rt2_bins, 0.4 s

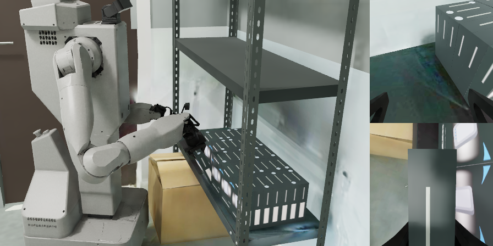R 472 -41 140, 24 46 -85, 85 33 42, 39. L 439 265 150, 93 3 -36, 2 -100 -3, 89. Camera 599 -1686 889, -11 93 -34, 99 11 0

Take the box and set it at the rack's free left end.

0 129 129 127 128 127 128 193 128 128 128 128 128 128 3
